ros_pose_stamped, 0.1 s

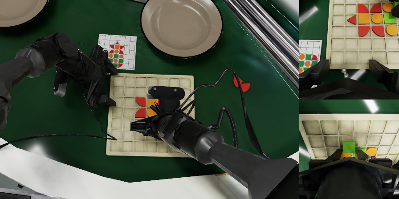R 260 -42 26, 30 10 -95, -13 99 6, 24. L 347 98 21, 8 -49 -87, -99 -11 -3, 76. Camera -7 -1 865, 37 0 -93, 12 -99 5
right_pose: {position: {x: 0.2599, y: -0.0421, z: 0.0255}, orientation: {x: -0.058, y: 0.985, z: 0.042, w: 0.156}}
right_gripper: {position: 0.0240}
left_pose: {position: {x: 0.3467, y: 0.0981, z: 0.0208}, orientation: {x: 0.717, y: -0.648, z: 0.199, w: 0.162}}
left_gripper: {position: 0.0758}

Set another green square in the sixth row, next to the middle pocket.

right_pose: {position: {x: 0.2580, y: -0.0594, z: 0.0147}, orientation: {x: -0.042, y: 0.989, z: 0.027, w: 0.139}}
right_gripper: {position: 0.0115}
left_pose: {position: {x: 0.3342, y: 0.0980, z: 0.0086}, orientation: {x: 0.718, y: -0.650, z: 0.179, w: 0.174}}
